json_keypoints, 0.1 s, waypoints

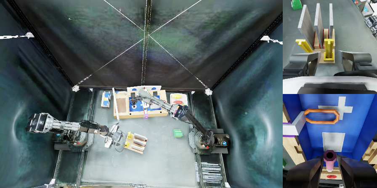R 270 -70 100, 1 -42 -91, 99 11 -4, 22. L -38 136 146, -22 -67 -71, -95 30 1, 38. Camera -198 29 1249, 43 -2 -90, 2 -100 3
{"right": {"points": [268.3, -19.3, 208.6, 249.2, -72.2, 100.6, 290.6, -67.7, 99.1]}, "left": {"points": [-11.3, 217.1, 230.8, -65.5, 145.2, 146.3, -10.3, 127.7, 145.6]}}

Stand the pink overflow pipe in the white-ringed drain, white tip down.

{"right": {"points": [273.0, -30.8, 244.0, 264.5, -45.8, 124.8, 284.4, -43.8, 124.8]}, "left": {"points": [-12.2, 217.0, 231.3, -65.9, 144.4, 147.1, -10.5, 127.2, 146.6]}}
